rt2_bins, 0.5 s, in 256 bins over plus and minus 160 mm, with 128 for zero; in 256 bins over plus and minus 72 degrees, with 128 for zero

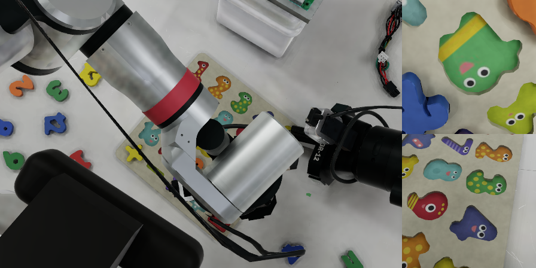R 355 -101 19, -11 81 -57, 99 14 0, 0. L 256 -72 22, 12 -8 -99, 74 67 3, 37. Camera 148 -45 826, 15 10 -98, 54 -84 0

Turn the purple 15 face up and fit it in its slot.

0 128 128 128 128 128 128 255 128 129 127 130 131 128 177
